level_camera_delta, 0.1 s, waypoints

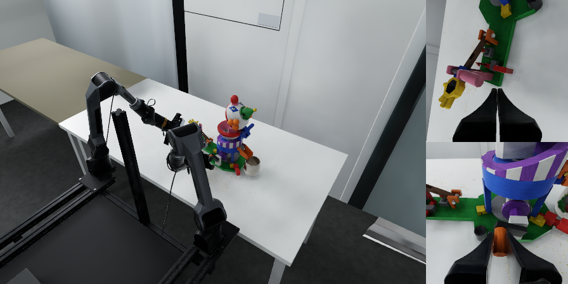R -15 886 968, 59 48 65, 74 0 -67, 15. L -143 874 1125, 65 71 29, -36 61 -70, 0. Camera 948, 0 63 77, 100 -1 0

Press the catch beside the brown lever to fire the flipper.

R504496496500499500485 L500500501500500500500
